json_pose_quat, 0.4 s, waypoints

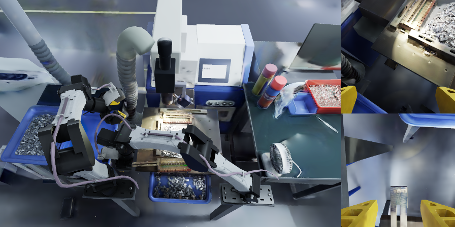R 106 231 38, -4 20 -98, 100 7 -3, 43. L 293 260 168, 35 -61 -71, -86 -50 1, 78. Camera -187 22 871, 55 2 -83, 4 -100 0
{"right": {"position": [0.106, 0.231, 0.038], "rotation": [0.083, -0.679, -0.727, -0.060], "gripper": 0.043}, "left": {"position": [0.293, 0.260, 0.168], "rotation": [0.192, 0.803, -0.460, 0.326], "gripper": 0.078}}

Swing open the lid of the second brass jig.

{"right": {"position": [0.121, 0.186, 0.079], "rotation": [0.092, -0.678, -0.724, -0.087], "gripper": 0.050}, "left": {"rotation": [0.192, 0.802, -0.461, 0.327]}}
